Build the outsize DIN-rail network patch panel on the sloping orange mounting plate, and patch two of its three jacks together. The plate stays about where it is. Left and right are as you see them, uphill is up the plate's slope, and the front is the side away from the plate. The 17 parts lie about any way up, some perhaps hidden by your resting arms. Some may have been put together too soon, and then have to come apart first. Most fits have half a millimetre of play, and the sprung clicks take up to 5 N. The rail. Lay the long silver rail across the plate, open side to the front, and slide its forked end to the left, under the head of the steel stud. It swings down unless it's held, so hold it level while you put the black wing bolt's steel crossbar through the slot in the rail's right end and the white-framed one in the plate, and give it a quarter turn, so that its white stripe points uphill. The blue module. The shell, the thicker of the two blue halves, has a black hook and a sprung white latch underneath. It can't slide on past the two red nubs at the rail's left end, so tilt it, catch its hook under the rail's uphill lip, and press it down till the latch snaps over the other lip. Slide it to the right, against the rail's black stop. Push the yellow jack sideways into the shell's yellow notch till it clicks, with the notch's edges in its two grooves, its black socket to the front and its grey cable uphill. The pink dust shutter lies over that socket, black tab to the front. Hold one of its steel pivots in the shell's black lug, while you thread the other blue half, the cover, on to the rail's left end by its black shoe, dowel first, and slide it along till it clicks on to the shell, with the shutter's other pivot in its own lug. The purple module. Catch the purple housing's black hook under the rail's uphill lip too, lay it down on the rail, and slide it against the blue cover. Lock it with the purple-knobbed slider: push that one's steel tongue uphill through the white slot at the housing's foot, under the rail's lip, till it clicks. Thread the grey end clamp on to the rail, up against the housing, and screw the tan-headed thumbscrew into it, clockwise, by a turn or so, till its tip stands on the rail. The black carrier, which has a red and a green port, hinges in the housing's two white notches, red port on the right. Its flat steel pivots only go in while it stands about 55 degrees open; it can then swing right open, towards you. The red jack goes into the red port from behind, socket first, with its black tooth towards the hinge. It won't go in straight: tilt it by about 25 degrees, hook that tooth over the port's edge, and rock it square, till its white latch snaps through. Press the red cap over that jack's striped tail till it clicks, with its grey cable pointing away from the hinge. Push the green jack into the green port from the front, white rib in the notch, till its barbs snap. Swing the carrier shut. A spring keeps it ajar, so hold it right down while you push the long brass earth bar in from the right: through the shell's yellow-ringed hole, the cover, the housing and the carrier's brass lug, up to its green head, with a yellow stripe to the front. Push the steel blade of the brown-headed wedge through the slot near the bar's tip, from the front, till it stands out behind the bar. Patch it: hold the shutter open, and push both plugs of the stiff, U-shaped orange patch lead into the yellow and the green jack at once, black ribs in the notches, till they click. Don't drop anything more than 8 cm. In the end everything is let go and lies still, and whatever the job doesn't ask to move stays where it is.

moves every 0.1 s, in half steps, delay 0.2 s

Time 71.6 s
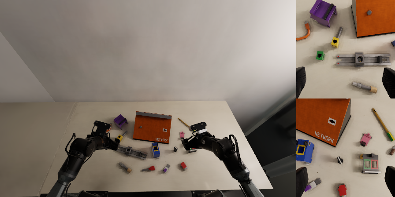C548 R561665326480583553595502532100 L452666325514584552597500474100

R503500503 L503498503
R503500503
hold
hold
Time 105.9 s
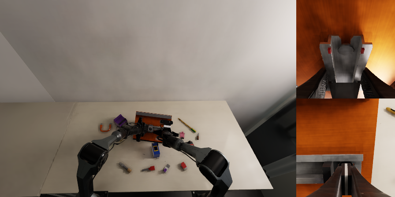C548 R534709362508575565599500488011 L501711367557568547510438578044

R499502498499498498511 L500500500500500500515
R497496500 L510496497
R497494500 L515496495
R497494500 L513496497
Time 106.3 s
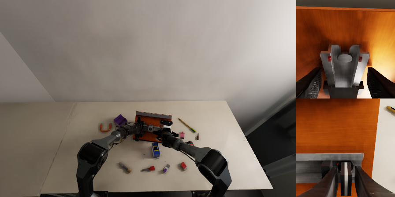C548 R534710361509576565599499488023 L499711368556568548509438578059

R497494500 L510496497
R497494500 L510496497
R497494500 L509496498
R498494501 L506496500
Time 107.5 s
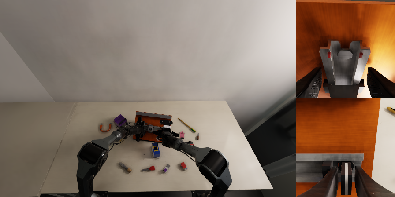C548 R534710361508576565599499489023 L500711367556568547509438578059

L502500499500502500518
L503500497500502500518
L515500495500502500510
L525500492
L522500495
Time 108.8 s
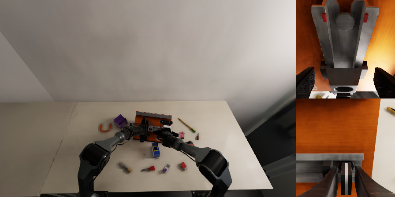C548 R534710361508576565599499489023 L508709365559567546510438578077

L501514502
L498514504
L494514505
L492512507
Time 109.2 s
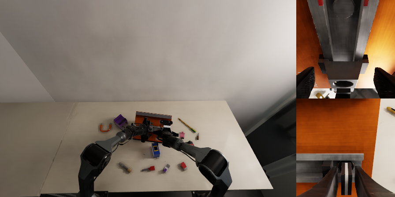C548 R534710361508576565599499489023 L510708364559567545511438578077

L492512507
L492512507
L494510505
L494506502
L497504503
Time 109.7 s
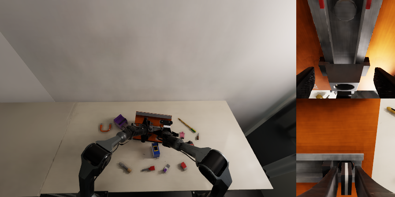C548 R534710361508576565599499489023 L510709364558568545511439578077

L498502501
hold
hold
hold
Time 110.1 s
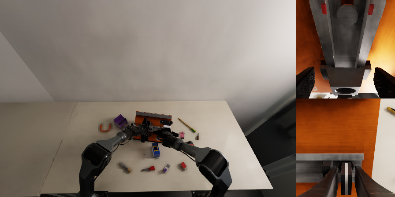C548 R534710361508576565599499489023 L509710365558568545511439578077

L500500500500500500495
L500500500500500500495
L500500500500500500495
L500500500500500500495
L500500500500500500495
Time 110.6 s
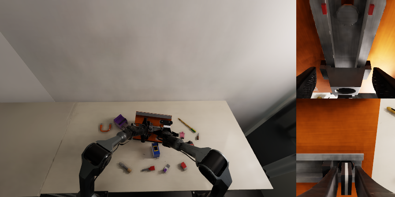C548 R534710361508576565599499489023 L509710365558568545511439578073

L500500500500500500495
L500500500500500500495
L500500500500500500495
L500500500500500500495
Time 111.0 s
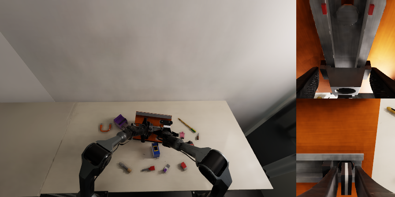C548 R534710361508576565599499489023 L509710365558568545511439578066

L500500500500500500495
L500500500500500500495
L500500500500500500495
L499500498500500500495
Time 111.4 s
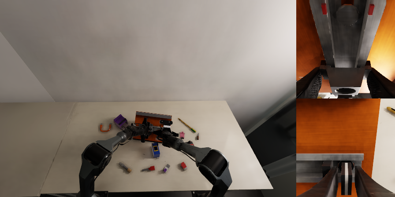C548 R534710361508576565599499489023 L509710365558568545511439578059

L499500498500500500495
L500500500500500500495
L499500498500500500509
hold
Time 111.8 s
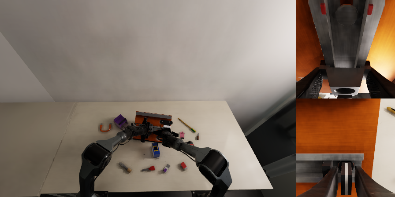C548 R534710361508576565599499489023 L509710365558568545511439578058

hold
hold
L486500502
L473502505
L476502502
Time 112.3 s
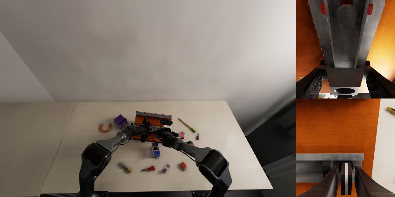C548 R534710361508576565599499489023 L509710365558568545511439578058

L469502503
L467502505
L467502505
L474502504
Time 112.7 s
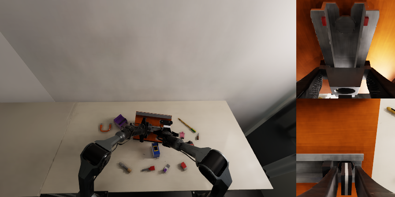C548 R534710361508576565599499489023 L507710365558568545512438578058

L476500502
L476500502499498498500
L473500502
L473500502
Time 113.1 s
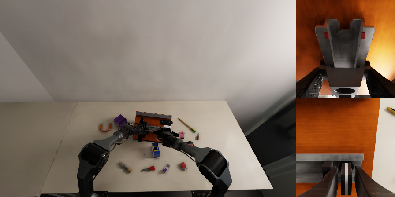C548 R534709361508576565599499489023 L504710365558568545512438578058

L479500503
L486500502
L490500501
L490500501
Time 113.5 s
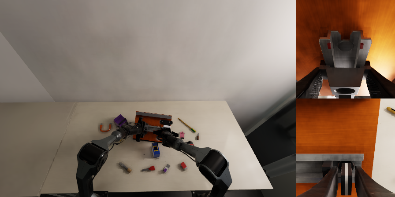C548 R534709361508576565599499489023 L501710366558568545511438578058

L490500501
L490500501
L493500501
hold
hold
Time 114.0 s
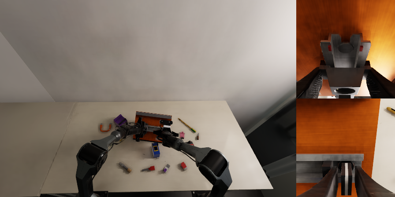C548 R534709361508576565599499489023 L500710366558568545511438578058

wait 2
L489500502
L476500502
L466500503
L464500504
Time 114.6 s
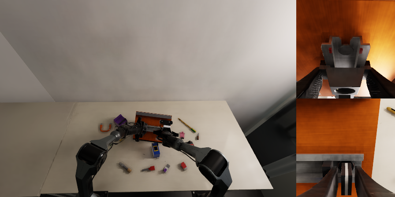C548 R534709361508576565599499489023 L499710366558568545511439578058

L476500502
L480500501
L480500501500504503500
L479500503
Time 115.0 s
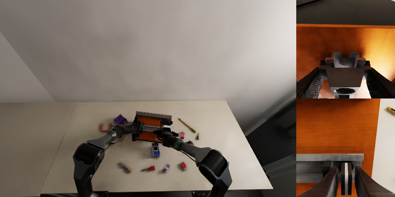C548 R534709361508576565599499489023 L494710367558568546510439578058

L486500502
L489498502
L490500501
L486500502
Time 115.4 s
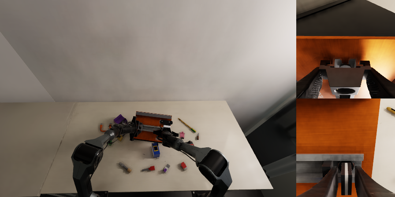C548 R534709361508576565599499489023 L490710367558568545512439578058

L483500502
L487500500
L493500501
hold
